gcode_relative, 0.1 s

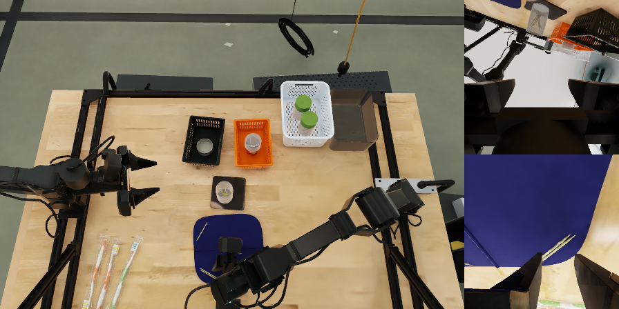R -203 50 27, 4 55 -83, -100 2 -3, 24. L 29 207 160, 18 -97 -17, 93 23 -28, 80. Camera -273 -2 1023, 39 1 -92, 1 -100 -1

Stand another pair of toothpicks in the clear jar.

T1 G91 G1 X-0.6 Y0.0 Z-2.0 A0.0 B0.0 C0.0 S25.0
